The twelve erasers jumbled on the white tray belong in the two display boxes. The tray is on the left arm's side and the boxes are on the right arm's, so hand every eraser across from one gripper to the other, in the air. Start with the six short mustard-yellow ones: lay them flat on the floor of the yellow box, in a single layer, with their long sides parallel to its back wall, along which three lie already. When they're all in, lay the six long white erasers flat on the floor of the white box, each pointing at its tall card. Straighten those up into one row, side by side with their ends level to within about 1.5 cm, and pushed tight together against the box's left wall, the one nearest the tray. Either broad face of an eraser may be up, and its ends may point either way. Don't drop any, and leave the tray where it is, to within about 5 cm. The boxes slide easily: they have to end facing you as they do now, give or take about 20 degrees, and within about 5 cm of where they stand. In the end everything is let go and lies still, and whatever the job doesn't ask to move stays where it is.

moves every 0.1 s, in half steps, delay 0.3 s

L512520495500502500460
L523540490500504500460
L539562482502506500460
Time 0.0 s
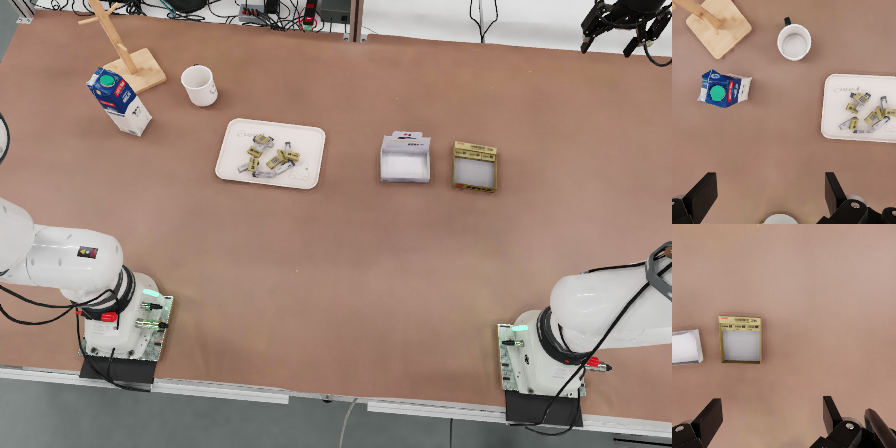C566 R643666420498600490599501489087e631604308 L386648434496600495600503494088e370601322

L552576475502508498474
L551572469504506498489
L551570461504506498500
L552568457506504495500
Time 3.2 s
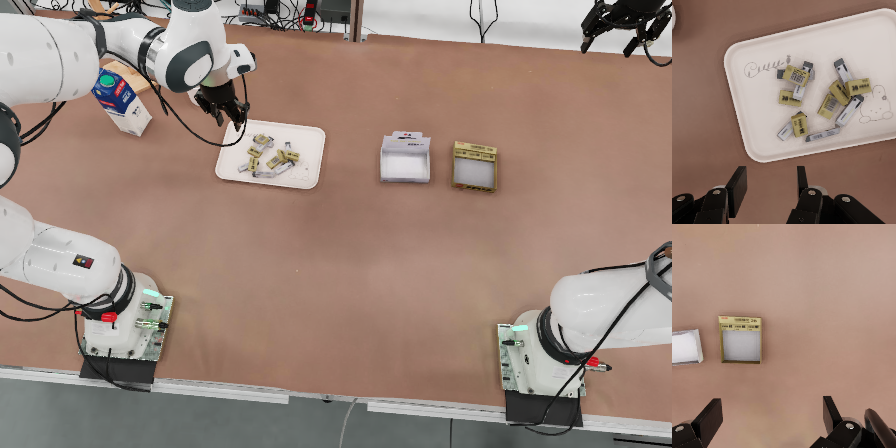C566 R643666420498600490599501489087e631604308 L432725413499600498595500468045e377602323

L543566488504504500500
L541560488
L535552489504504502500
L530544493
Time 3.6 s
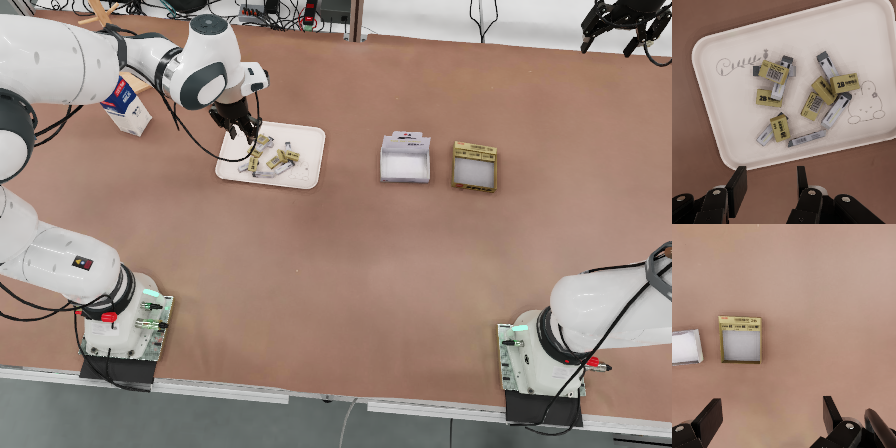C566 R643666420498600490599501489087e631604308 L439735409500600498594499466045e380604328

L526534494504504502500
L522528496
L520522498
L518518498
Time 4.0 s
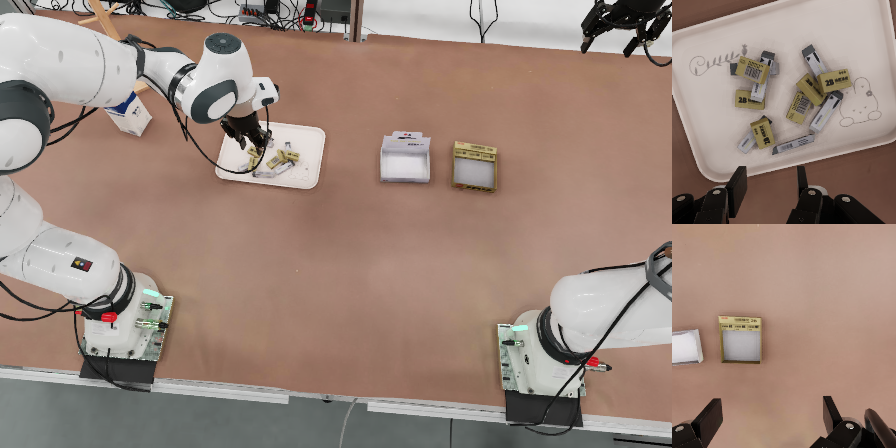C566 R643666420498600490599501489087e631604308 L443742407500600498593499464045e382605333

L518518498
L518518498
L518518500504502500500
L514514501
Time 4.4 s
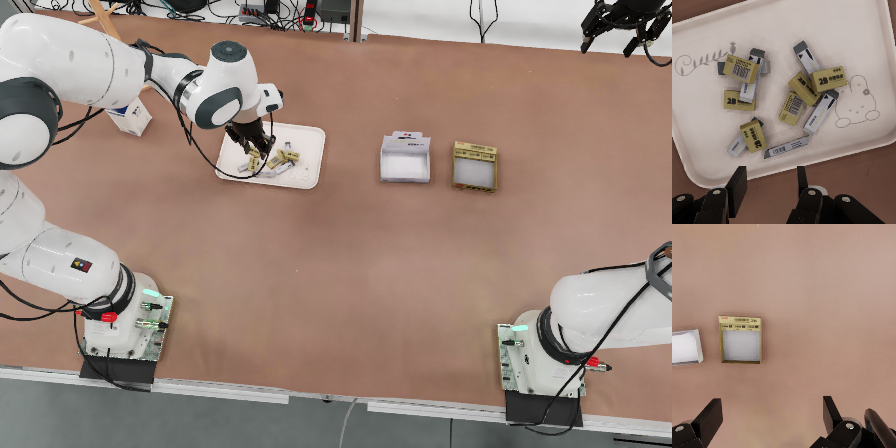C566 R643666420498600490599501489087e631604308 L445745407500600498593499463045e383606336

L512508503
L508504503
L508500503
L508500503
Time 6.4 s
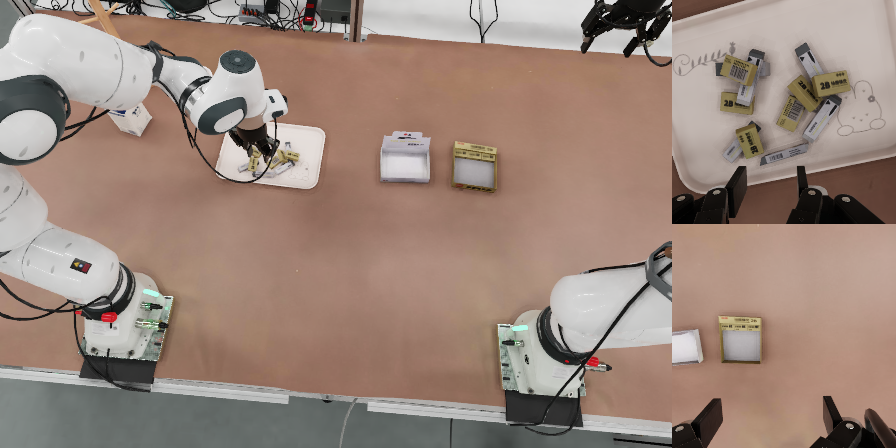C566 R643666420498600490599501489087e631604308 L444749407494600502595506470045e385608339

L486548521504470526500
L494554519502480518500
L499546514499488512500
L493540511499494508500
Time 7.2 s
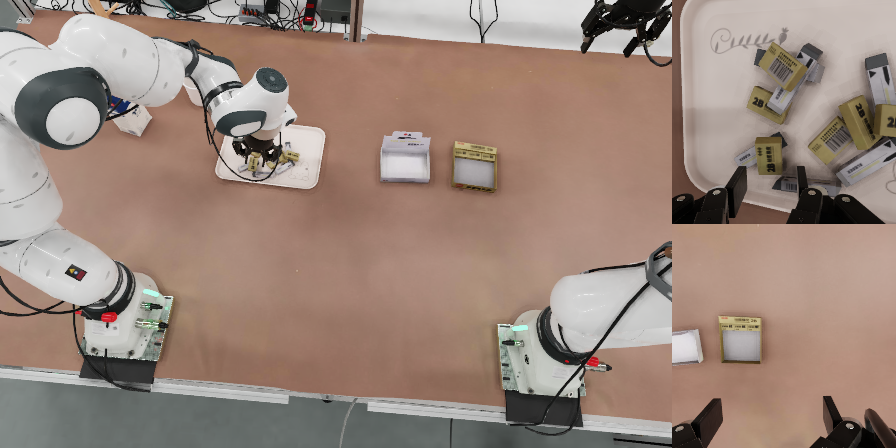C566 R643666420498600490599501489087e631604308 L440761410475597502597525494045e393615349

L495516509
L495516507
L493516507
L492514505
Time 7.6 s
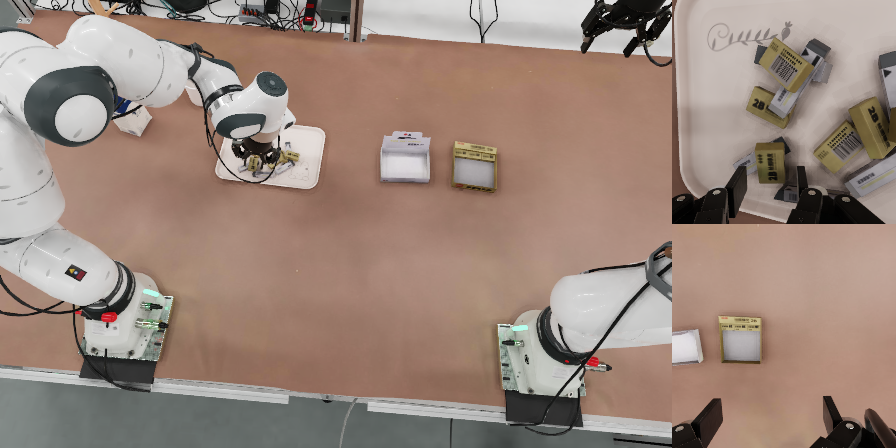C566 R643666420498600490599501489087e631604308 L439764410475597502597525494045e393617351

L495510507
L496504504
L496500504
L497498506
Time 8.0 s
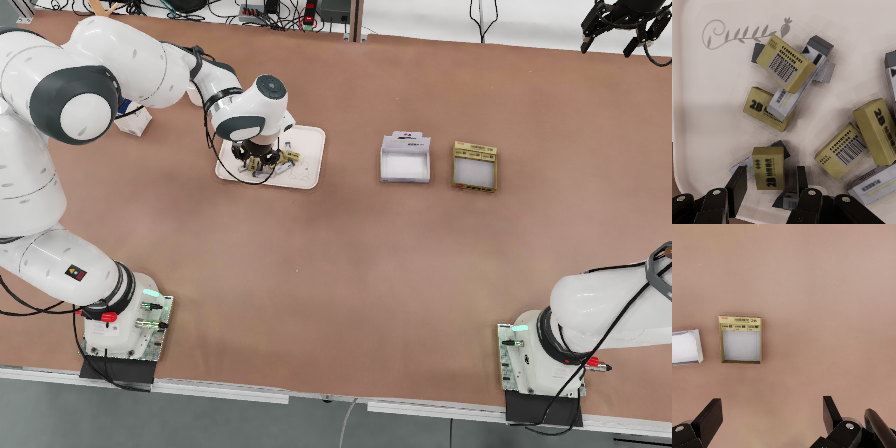C566 R643666420498600490599501489087e631604308 L438767410475597502597525494045e394618352

L497498506
L497498506
L497498506
L498498504
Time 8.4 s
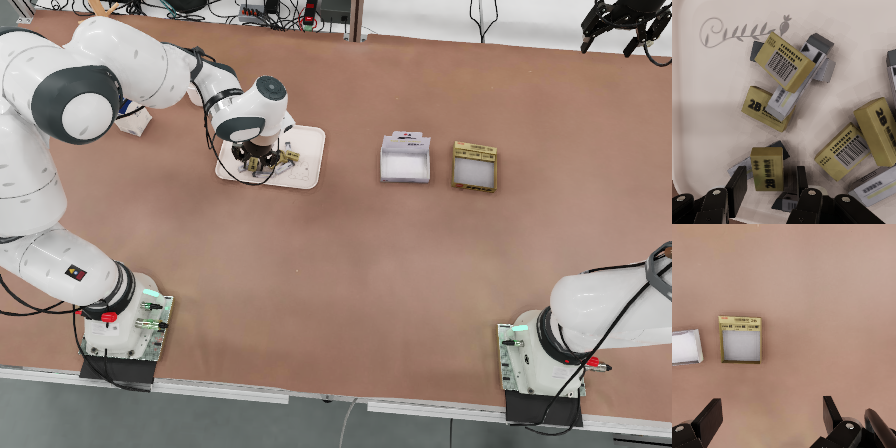C566 R643666420498600490599501489087e631604308 L438767410475597502597525494045e394618352

L500498504
hold
hold
hold
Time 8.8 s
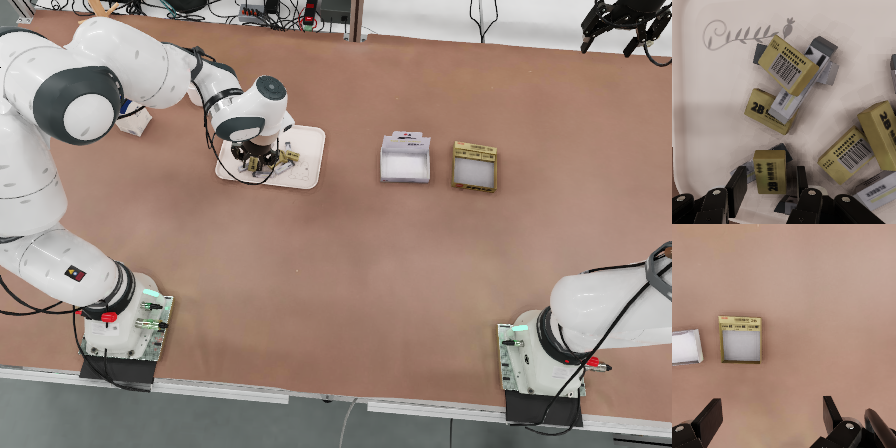C566 R643666420498600490599501489087e631604308 L438767411474597502596526494045e394618352

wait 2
L498500498500500502460
L498500498500500502460
L498500498500500500460
L498500498500500500472
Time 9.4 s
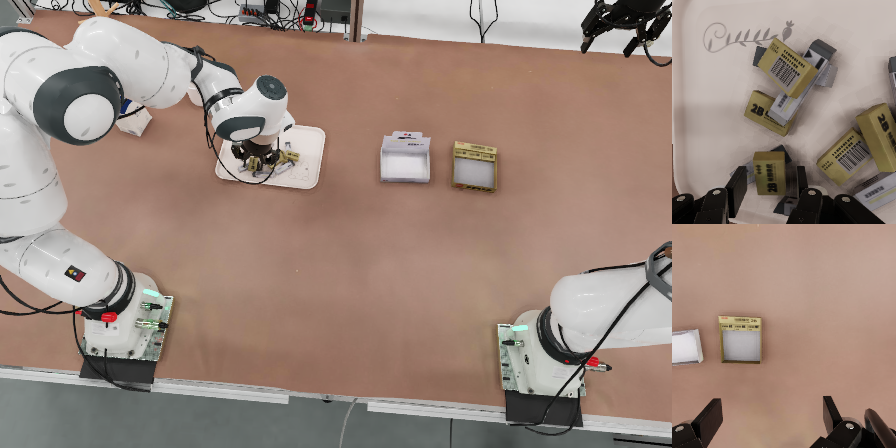C566 R643666420498600490599501489087e631604308 L438767411474597502596526494044e395618352

L498500498500498500480
L498500498500498500480
L500500498500500500480
hold
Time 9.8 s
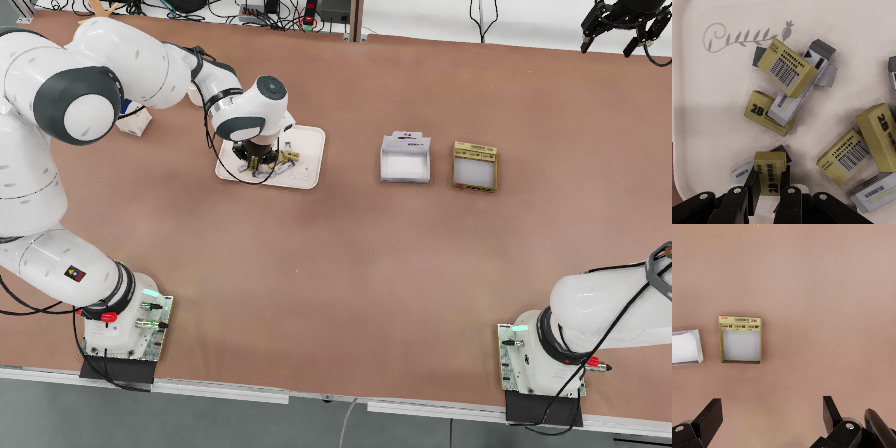C566 R643666420498600490599501489087e631604308 L438767411474597502596526494020e395618352

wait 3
R484504501500504504472 L502478498
R468508505501506510472 L504458498
R441514509500512518473 L510436497493506491490
R419520513498516524491 L514416495486512481490
R405524517498520526500 L517404492479518472490
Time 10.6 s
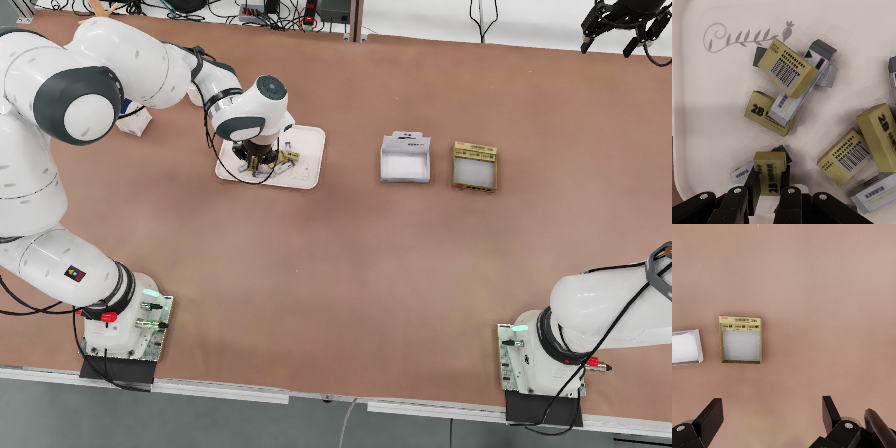C566 R642666420497600490599502489068e631604309 L438767411474597502596526494020e394617352

R399526519499520528500 L514398495477520466490
R415524516500518524500 L505414493481518470490
R417522516500518524500 L509422491481520470490
R413522516498520524500 L517426486481520466490
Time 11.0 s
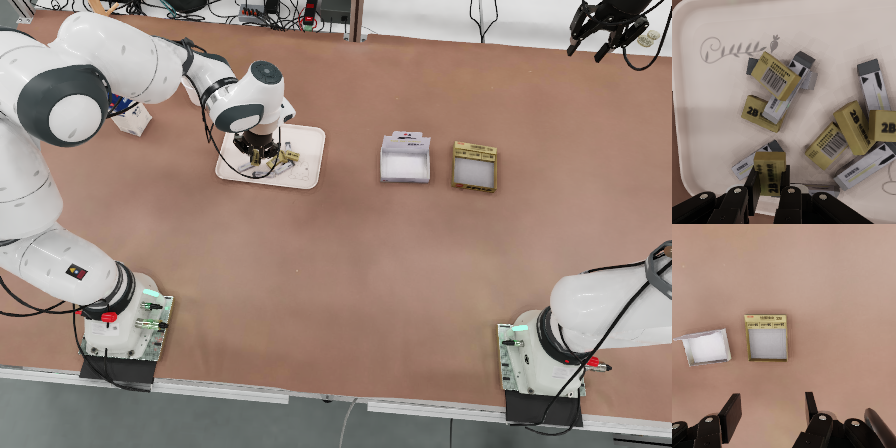C566 R630669422483598490597515482059e631604309 L442757413484599497598516486020e390614349

R423518513498518522500 L519436484483518469490
R417520514498518524500 L523432492485520467490
R411522516498520526500 L532430497485522463490
R421520513498518522500 L532434499487520467490
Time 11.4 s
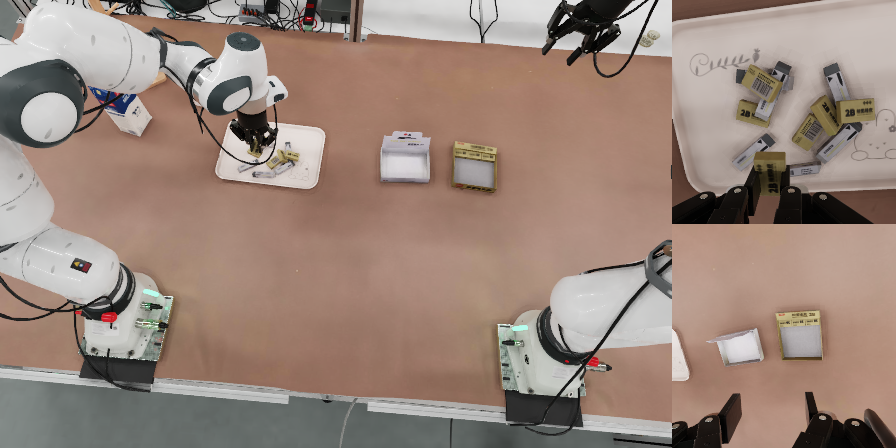C566 R618672424471595491593526474059e630604310 L445748414498599490597500477020e385611345

R419522513496518522500 L537432509489520465490
R413520514496520526500 L545430512488520461490
R421518515496518522500 L543436510489518463490
R419520515496518524500 L547436514490520461490
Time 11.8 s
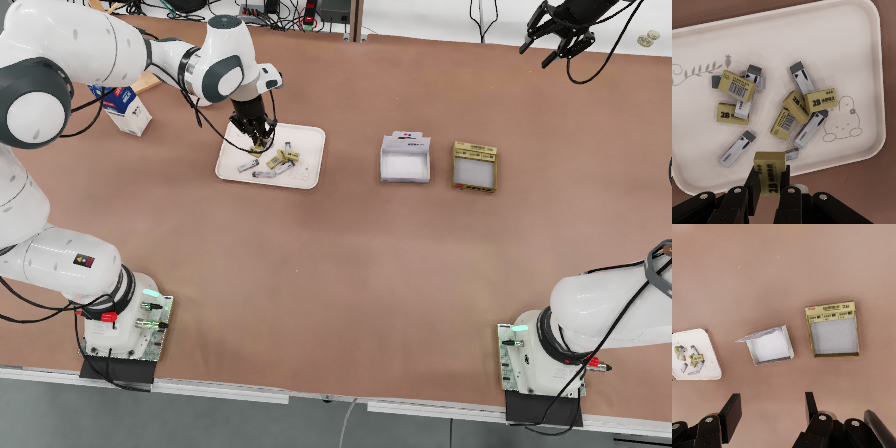C566 R606675425459591492587536467059e630605311 L448741414510598483594485469020e382609344

R413520516496520526500 L552436517492520459490
R423518513496518522500 L550444518492518461490
R419520513494518523500 L556446521494518458490
R413520514494518527500 L563448526494520454490
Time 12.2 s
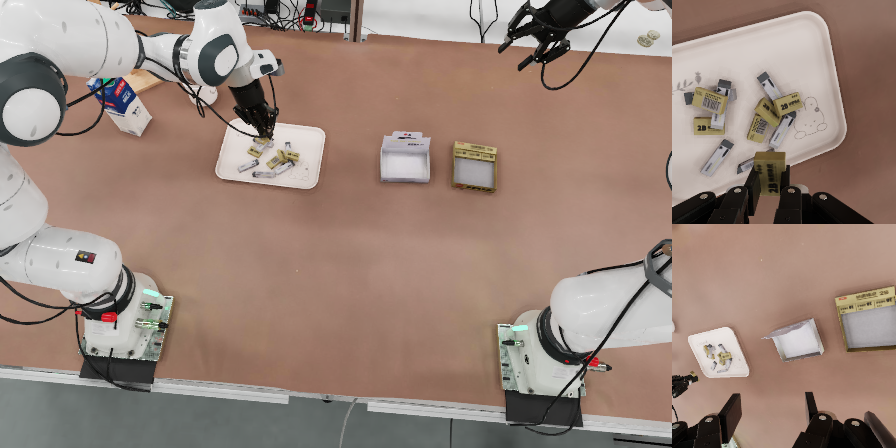C566 R594677428447584494579547460059e629605312 L454734416524594477587468462020e381609344

R423516513494516523500 L561456525494518458490
R421520513494518525500 L563456530494518456490
R415520516494518527500 L569454534496518452490
R425516515494516523500 L563456532496516456490
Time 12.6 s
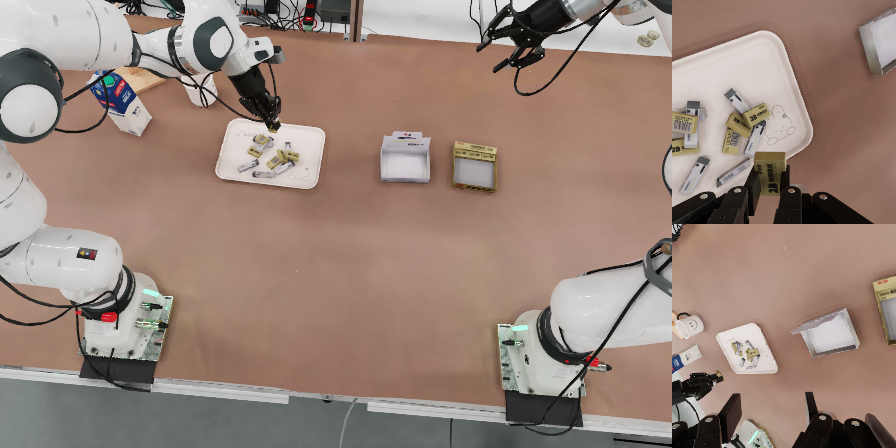C566 R582680429436577496570555454059e628605313 L460728418537589473577454455020e379610346

R421520513494516523500 L566454536498516452490
R415518516492516527500 L570448538497516450490
R425516515494516523500 L563452534500514454490
R423520515494514525500 L566448536500512452490
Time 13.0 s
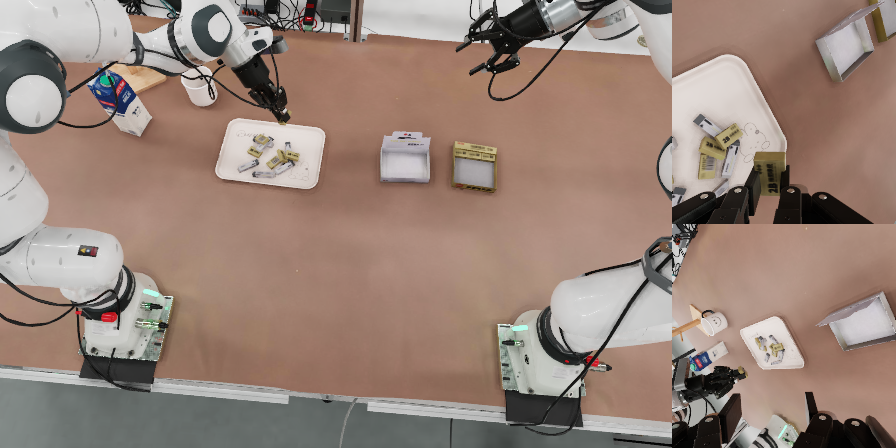C566 R570683431427568498559561448059e627606315 L467723421548582468565442450020e379612351

R419520517494514527500 L570444538501512448490
R429518517496512524500 L561448535502510452490
R423522517496512524500 L564446538503510449490
R417522518494512527500 L566442542505510447490
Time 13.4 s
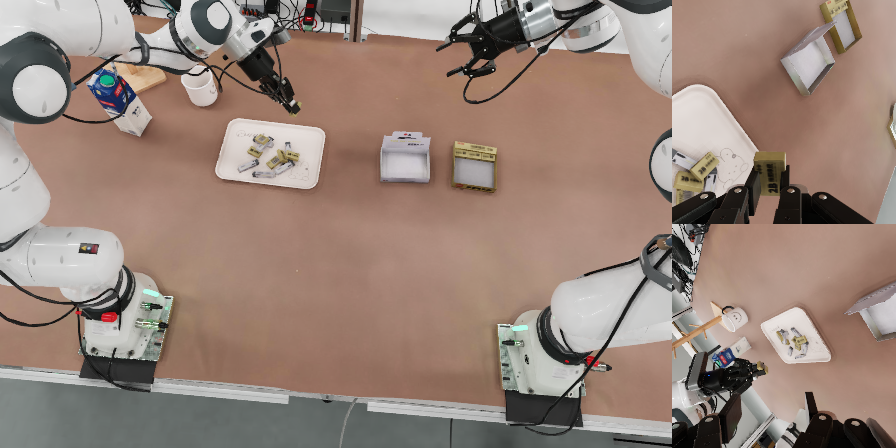C566 R558685433418558501546566441059e626607318 L475719425560572464550432446020e377616356

R427518517496512522500 L560444539506510451490
R423520517496512524500 L562440542505508449490
R419520517494512527500 L564436544507508445490
R429518517496510522500 L558440541507506449490
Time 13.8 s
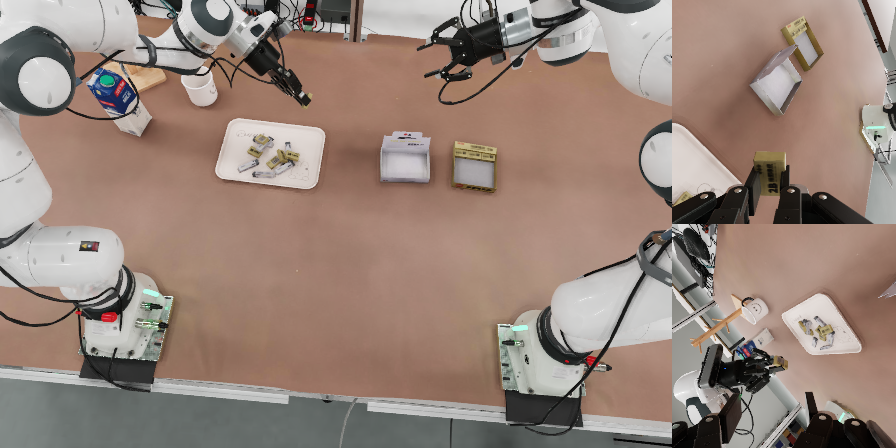C566 R546687434412547503534569437059e624609322 L483714428570561462533425442020e376620361

R425522517494510525500 L558438543507504447490
R420520521494512527500 L561434547509504445490
R428516521496510522500 L554436543507502449490
R430516523496508520500 L552438543508500451490
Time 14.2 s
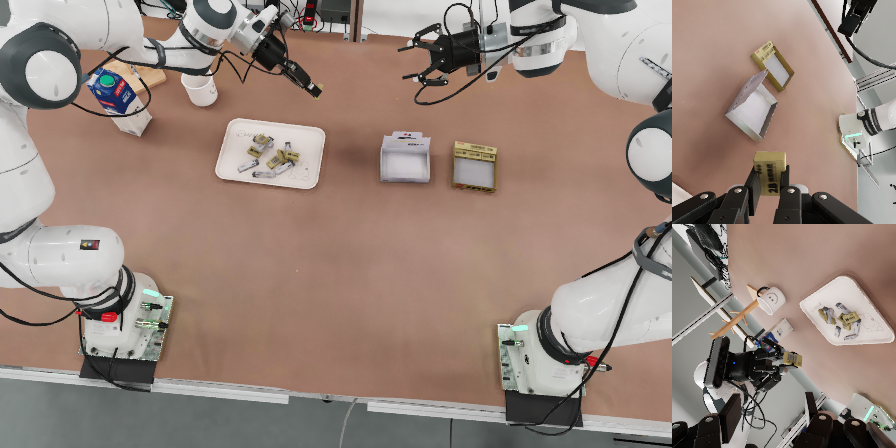C566 R535690436407535506522571433059e622612326 L490710431578549460517423439020e375624367

R436512526498508520500 L546440542508498453490
R440506530498508520500 L542440540508498457490
R448506527499508516500 L536442537506498461490
R464504523499506510500 L525448534505498467490
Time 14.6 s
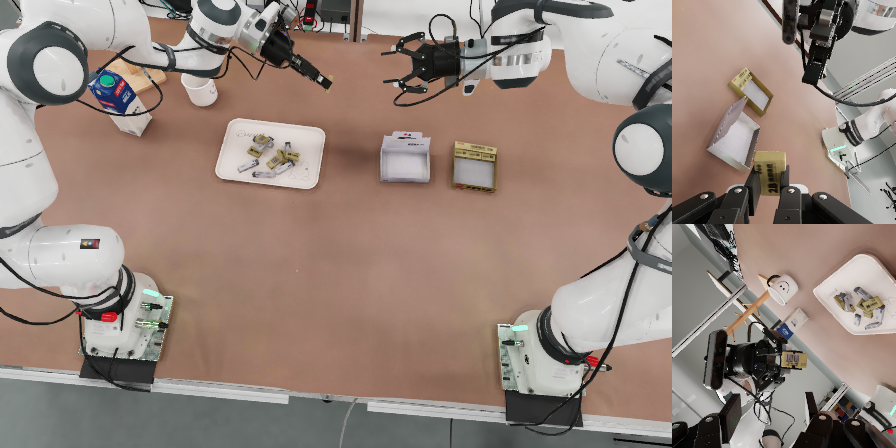C566 R525693436403524509511570430059e620615331 L497706434584536459502423436020e375630372

R468500523501506510500 L521450532505496469490
R472498523501506508500 L517452531505496471490
R472498521501506508500 L517452529503494472490
R472500519501504508500 L517454527504494474490
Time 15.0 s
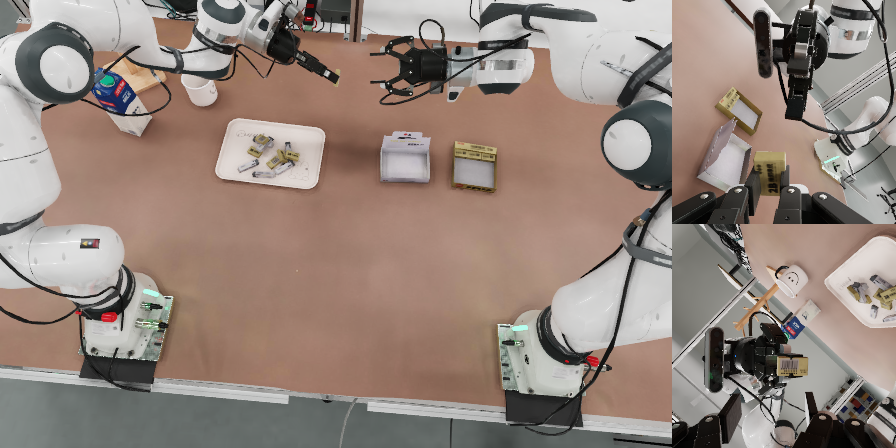C566 R519695437402517510505569428059e619618335 L501703436586529459494425434020e375633375

R472502519501504508500 L517454527504496474490
R472502519501504508500 L515454529504496474490
R474502519501504508500 L515454529504494474490
R480500518501504506500 L511458527502494476490
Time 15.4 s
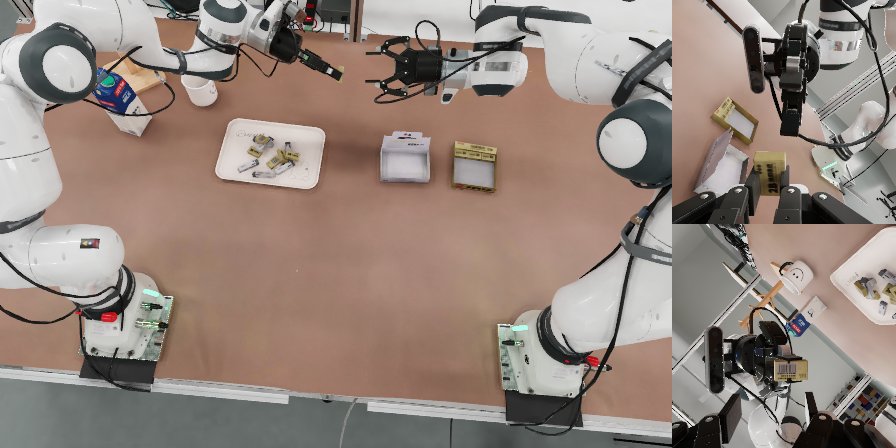C566 R516695438402514511502569428059e618619337 L503702437588525459490426433020e375635376

R485498515 L508460525502494478490
R489494515 L504462524502494482490
R491494515 L504462524502494482490
R491492513 L502462522502494482490
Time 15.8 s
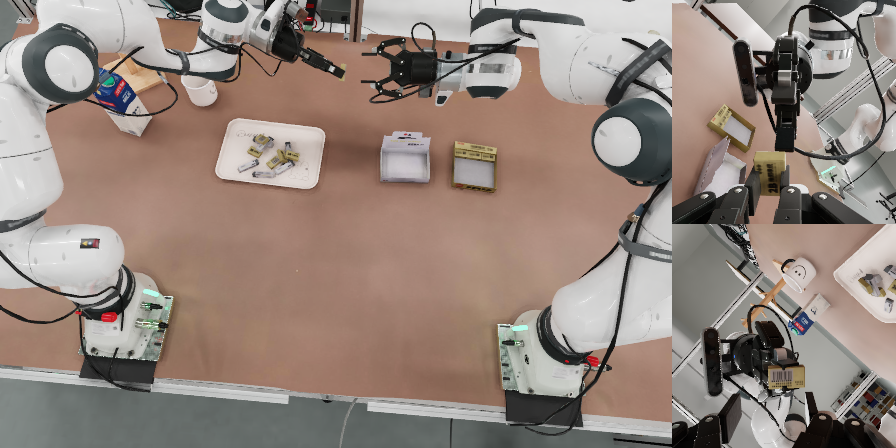C566 R514696439401512512500568427059e618620338 L504701438588523459487427432020e375637377

R491494513 L502462522502494482490
R491496511 L502470518501496486490
R493500509 L499482512499498492490
R497504506 L501492506
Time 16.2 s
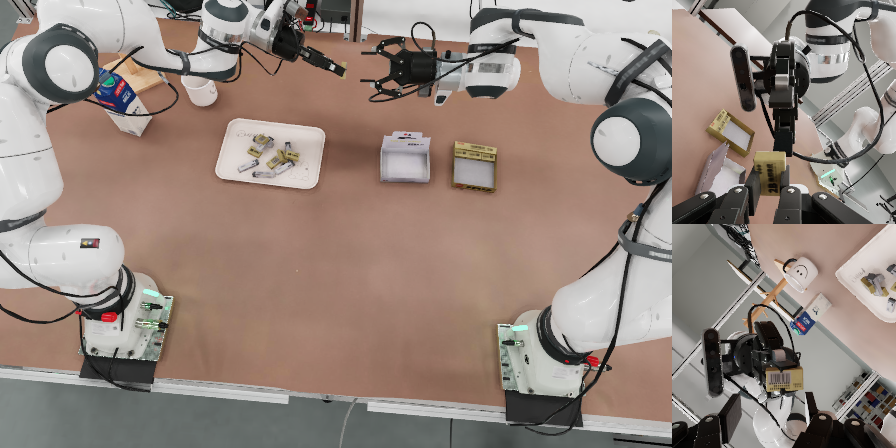C566 R514695439401511512499569427059e618621338 L505698439590519460485428432020e374637378

R498504504 L502498502
L504500498
L504500498
hold
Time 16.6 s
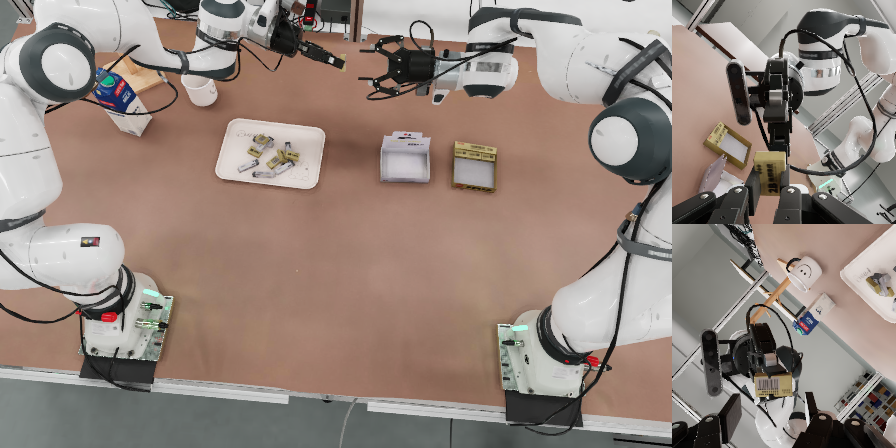C566 R513695440401511513498569428059e617621339 L505696441591516461483429432020e373638378

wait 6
R488496501500506498500
R476496504500510496500
R476494500500510496500
R474494498
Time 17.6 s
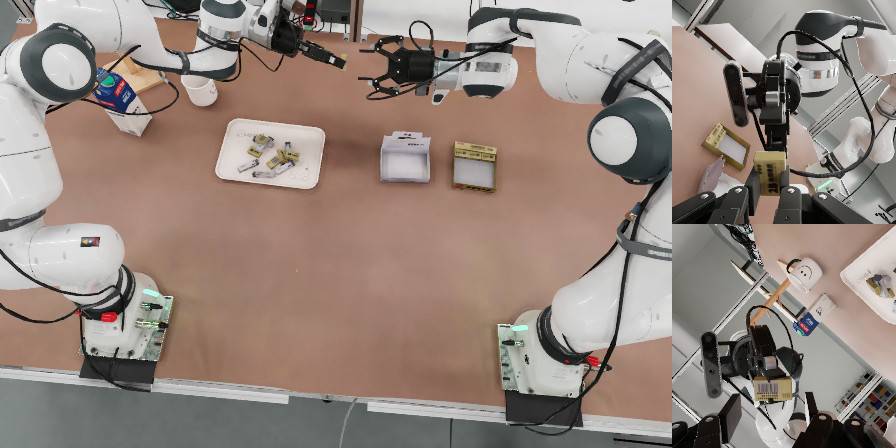C566 R512695441402511514497569428059e617621339 L505696441591515461483429432020e373638378

R478494498 L498504500
R482494502 L498504500
R484496503 L498504500
R484498505
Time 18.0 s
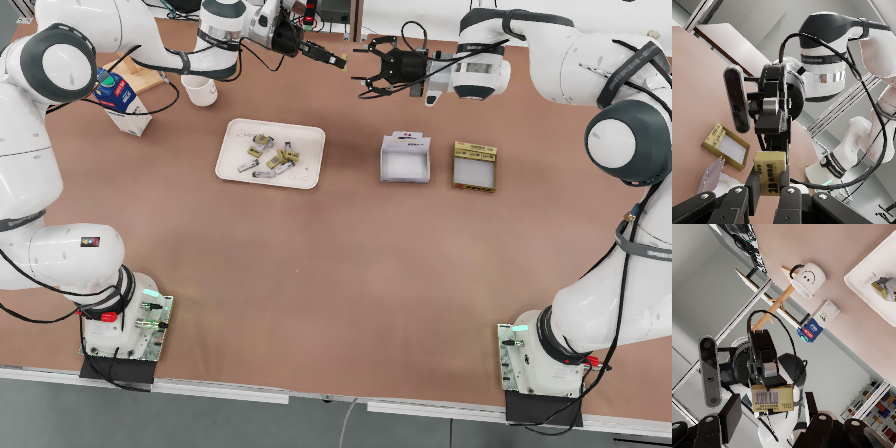C566 R508695441402512518495569427059e615621339 L505696441591515461483429432020e374638378

R482500506
R481504508
R485504507
R489506507
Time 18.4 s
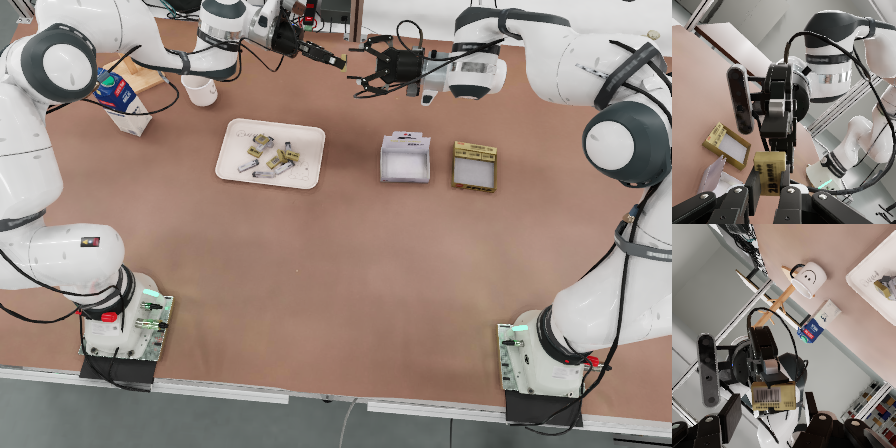C566 R505695441402513518496569428059e614621339 L505696441591516461483429432020e374638379

R495504507
R499504508
R499502506
R499502506
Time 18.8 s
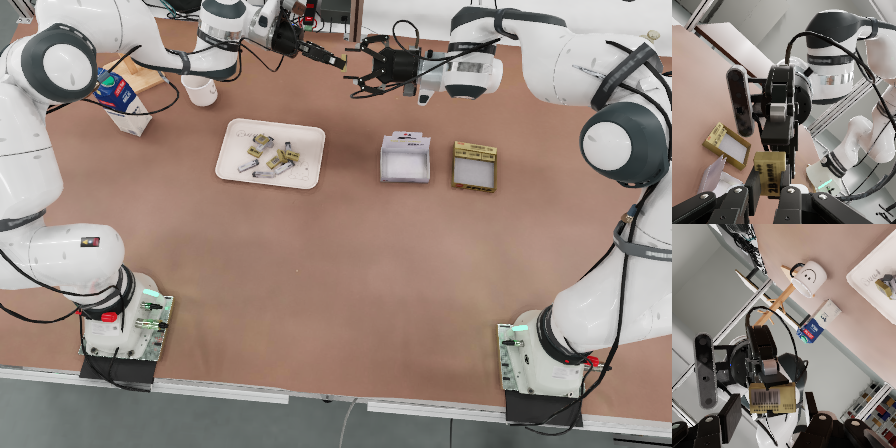C566 R504695441402513518496569428059e614622339 L505696441591516461483429432020e374638379

R499502506
R498502504
hold
hold
hold
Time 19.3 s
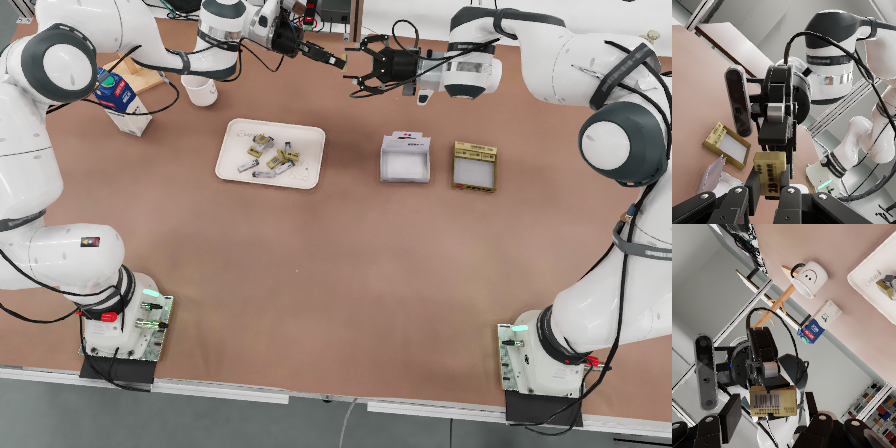C566 R504695442402513518495569428059e613622339 L505696441591516461483429432020e374638379

hold
hold
R500500498500498500460
R500500498500498500460
R500500498500498500460
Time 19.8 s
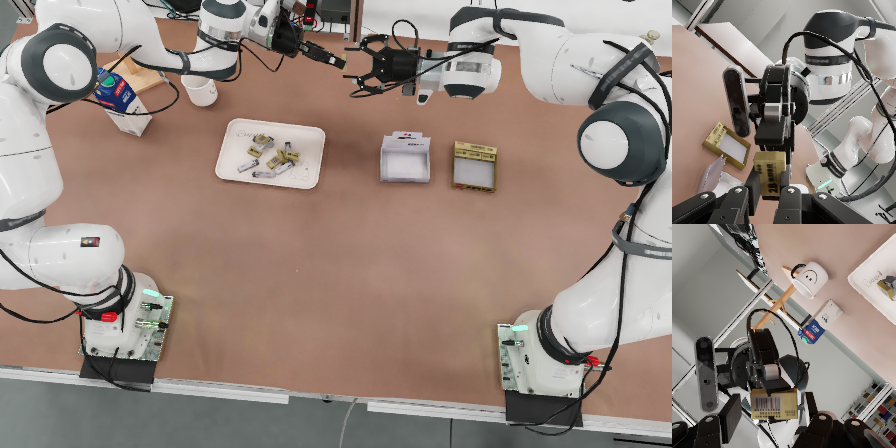C566 R503695442402512518495569428059e613623340 L505696441591516461483429432020e374638378

R500498498500498500460
R502500498500498500460
R502500498500498500460
hold
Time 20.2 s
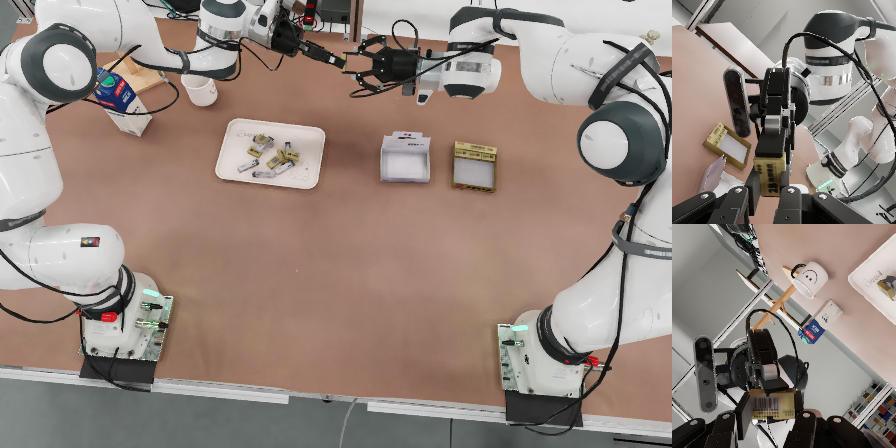C566 R503695442402512518495569428039e613623340 L505696441591516461483429432020e374638378

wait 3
L500502496500500500516
L500502496500500500516
L500502496500500500516
L500502498500500500509
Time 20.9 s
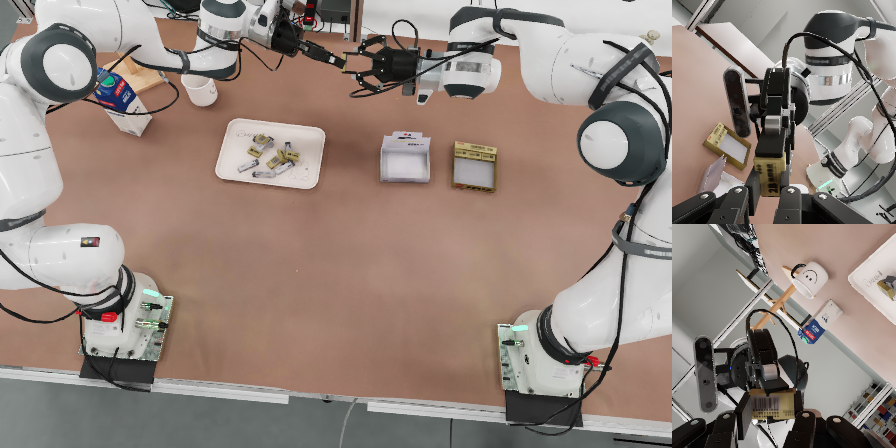C566 R503695442402512518495569428039e613623340 L505696441591516461483429432020e374638378

hold
L496500502
L496500502
L496500502
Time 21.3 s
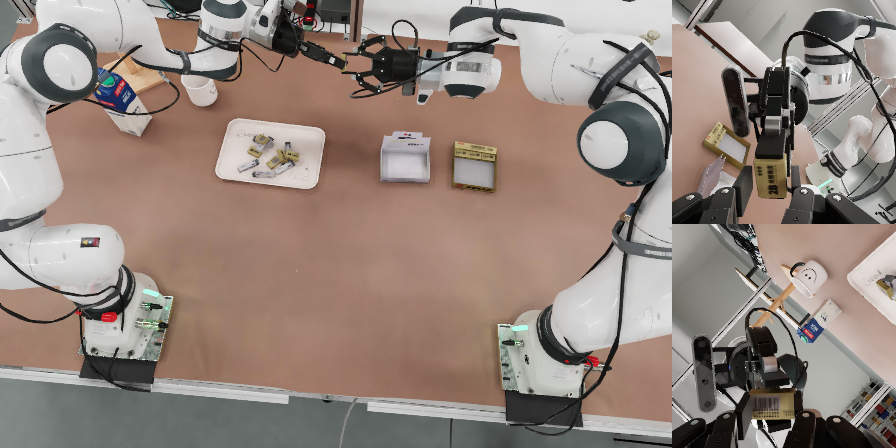C566 R503695442402512517496569428039e614623340 L505696440591516461483429432035e374638378

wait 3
R520496496500500498490 L481496508502500500500
R537494493500500496490 L465494513504500502500
R567498486501496484490 L448496519511500511506
R588500476500492474490 L435498516520504518506
R576494473500492476490 L446500505518504518506
R579496463501492472490 L447510495520506522500
